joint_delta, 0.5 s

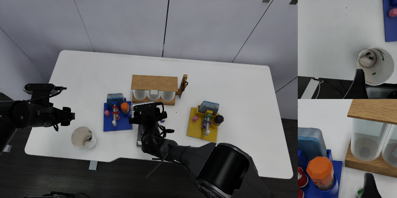R joints 59 133 -71 71 -38 -38, 371 64 154, 80 21 -57, 26 -97 0, 48. L joints 7 68 -44 -1 49 1, 258 329 291, 31 2 -95, 10 -99 1, 56. Camera 83 24 858, 42 4 -91, 9 -100 0

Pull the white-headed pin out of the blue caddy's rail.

R534484514313617538489 L500502500500500500500
